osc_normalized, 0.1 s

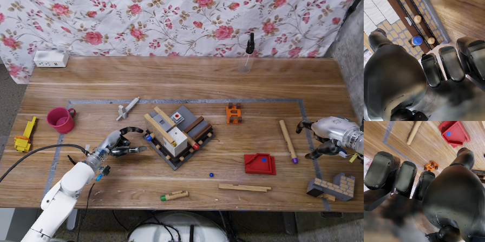R 468 -382 271, -3 26 -97, -99 -11 0, 70, tips -6 -132 242, -7 -217 242, 9 -150 145, 31 -152 139, 49 -153 126. L 538 147 105, 11 -95 -29, 85 24 -47, 88, tips -44 123 228, -46 227 225, -17 159 128, 3 163 122, 21 171 111. Camera 109 -12 1041, 49 1 -87, 2 -100 0

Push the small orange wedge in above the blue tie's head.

[0.000, 0.000, 0.000, 0.000, 0.000, 0.000, -0.50, 0.000, 0.000, 0.000, 0.000, 0.000, 0.000, 0.000, 0.000, 0.000, 0.000, 0.000, 0.000, 0.000, 0.000, 0.000, 0.001, 0.009, 0.001, 0.010, -0.003, 0.004, -0.83, 0.000, 0.000, 0.000, 0.000, 0.000, 0.000, 0.000, 0.000, 0.000, 0.000, 0.000, 0.000, 0.000, 0.000, 0.000]
